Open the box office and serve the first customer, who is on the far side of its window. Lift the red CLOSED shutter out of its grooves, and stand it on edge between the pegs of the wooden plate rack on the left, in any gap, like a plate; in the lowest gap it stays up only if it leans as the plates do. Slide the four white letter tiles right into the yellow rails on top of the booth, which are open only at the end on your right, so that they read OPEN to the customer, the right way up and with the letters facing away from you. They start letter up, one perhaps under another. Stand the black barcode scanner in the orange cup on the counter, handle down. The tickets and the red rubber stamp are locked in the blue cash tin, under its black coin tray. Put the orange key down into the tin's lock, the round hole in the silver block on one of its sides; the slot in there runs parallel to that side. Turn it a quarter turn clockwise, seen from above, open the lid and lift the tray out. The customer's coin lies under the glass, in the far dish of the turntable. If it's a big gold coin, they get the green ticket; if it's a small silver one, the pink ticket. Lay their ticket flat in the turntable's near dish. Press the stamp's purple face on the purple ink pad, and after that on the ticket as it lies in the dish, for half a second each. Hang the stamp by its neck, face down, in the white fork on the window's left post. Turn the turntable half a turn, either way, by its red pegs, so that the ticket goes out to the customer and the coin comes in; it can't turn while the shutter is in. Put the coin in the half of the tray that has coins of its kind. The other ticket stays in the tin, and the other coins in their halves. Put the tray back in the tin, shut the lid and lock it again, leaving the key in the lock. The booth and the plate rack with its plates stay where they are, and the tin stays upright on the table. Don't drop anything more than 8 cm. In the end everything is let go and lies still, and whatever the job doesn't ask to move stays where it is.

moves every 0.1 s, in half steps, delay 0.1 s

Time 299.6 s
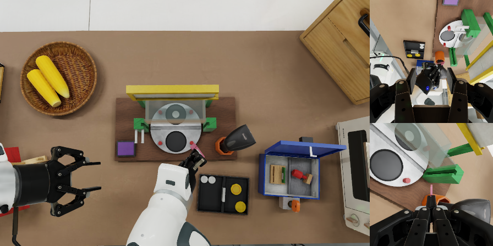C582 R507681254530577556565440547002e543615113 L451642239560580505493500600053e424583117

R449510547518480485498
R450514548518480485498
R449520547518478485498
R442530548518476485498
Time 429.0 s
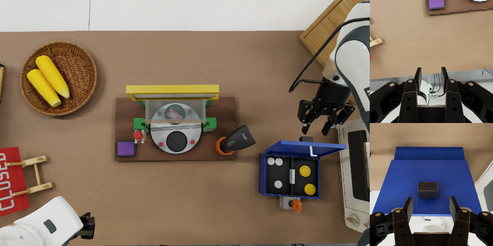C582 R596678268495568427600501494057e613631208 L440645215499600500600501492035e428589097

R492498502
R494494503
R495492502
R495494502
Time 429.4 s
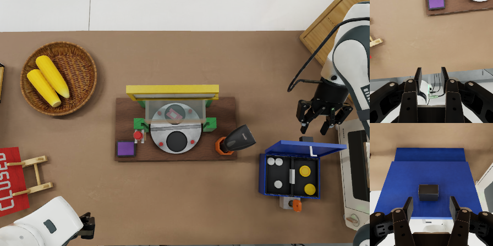C582 R595678268495568427600501494057e612633208 L440645215499600500600501492035e428589097

R495496502
R495498502
hold
hold
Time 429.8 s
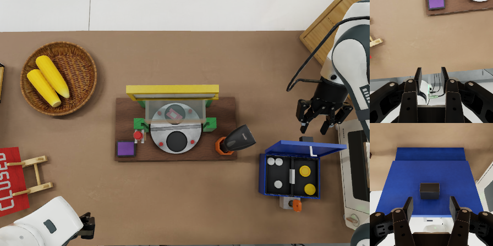C582 R595677268495568427600501494057e611633209 L440645215499600500600501492035e428589097

hold
hold
hold
hold
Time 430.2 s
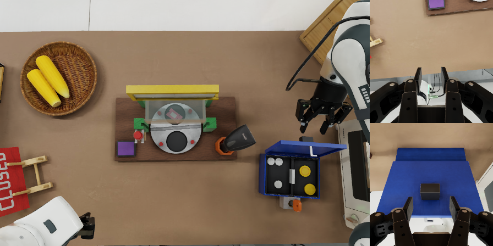C582 R595678269495568427600501494057e611633209 L440645215499600500600501492035e428589097

hold
hold
R498510487496500503500
R496518477492500502500
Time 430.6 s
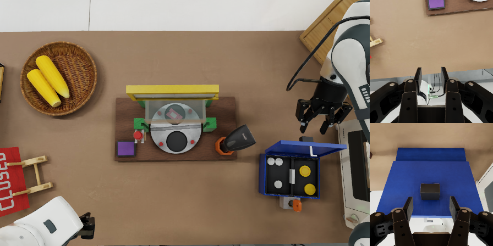C582 R594678268495568427600502494057e611634209 L440645215499600500600501492035e428589097

R499520477492500502500
R500524475493500501500
R501522478494500499500
R499520477
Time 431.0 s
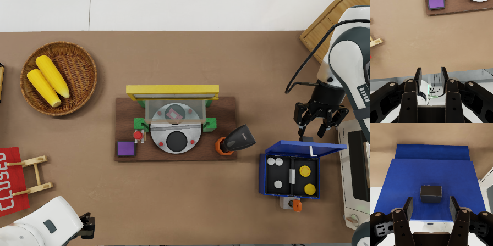C582 R594680266494564424600503495057e613633209 L440645215499600500600501492035e428589097

R498516478
R497512480499500497500
R497510480497502496500e521468482
R497510480
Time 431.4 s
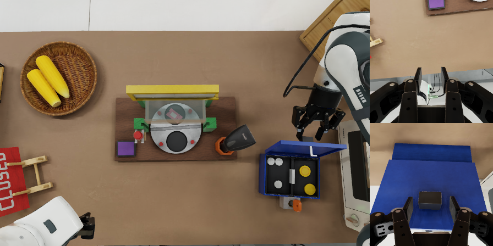C582 R594683264494562422600504495057e615633208 L440645215499600500600501492035e428589097

R496512482
R499508486
R500504488501502494500
R499500490501502494500
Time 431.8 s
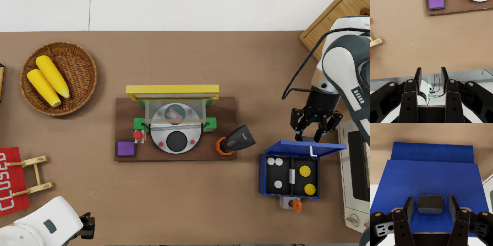C582 R594685262494560420600505496057e616632208 L440645215499600500600501492035e428589097

R498498492503502495500
R498498492503502495500
R499498493503502495500
R498498492503502495500
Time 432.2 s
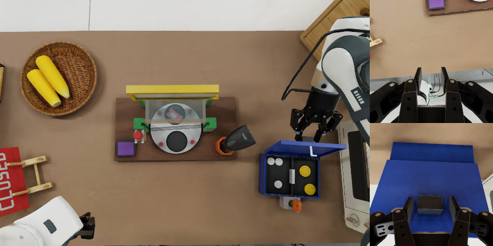C582 R594685262494561421600504495057e616631207 L440645215499600500600501492035e428589097

R498500492
R498502492
R497504494
R497504498
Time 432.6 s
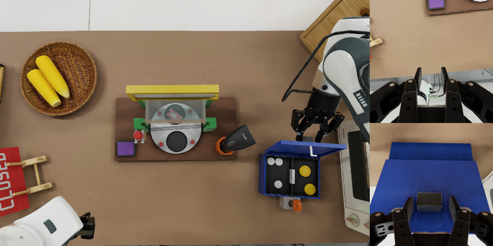C582 R594684261495562422600502495057e617628206 L440645215499600500600501492035e428589097

R496504500
hold
hold
hold
